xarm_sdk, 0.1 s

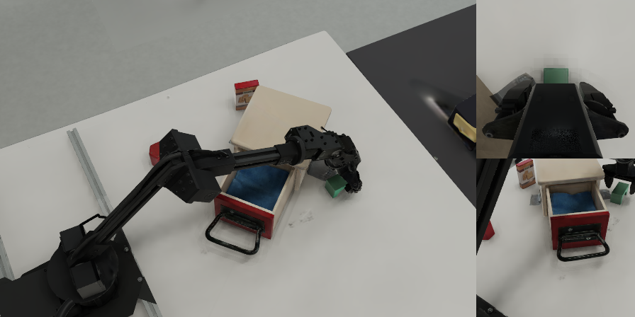R 501 -5 40, 35 3 -94, 8 -100 0, 56. Camera 98 -405 977, 21 48 -85, 91 -42 -1
arm.set_servo_cartesian([501.3, -5.4, 40.5, 179.9, -20.3, 4.6])
arm.set_gripper_position(850)

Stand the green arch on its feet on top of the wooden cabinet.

arm.set_servo_cartesian([499.8, -2.6, 29.8, 180.1, -19.4, 4.7])
